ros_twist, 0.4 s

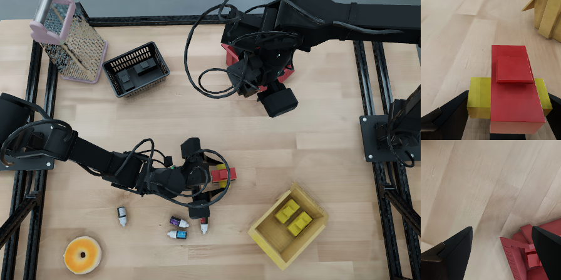R 88 -108 148, -5 13 -99, 92 39 0, 49. L -94 -26 31, 10 -87 -48, -99 -12 0, 58. Camera -201 -2 802, 25 0 -97, -3 -100 -1

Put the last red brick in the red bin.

right_twist: {linear: {x: -0.254, y: 0.077, z: -0.054}, angular: {x: 0.37, y: 0.12, z: -0.41}}
right_gripper: {position: 0.048}
left_twist: {linear: {x: 0.000, y: 0.000, z: 0.000}, angular: {x: 0.00, y: 0.00, z: 0.00}}
left_gripper: {position: 0.046}
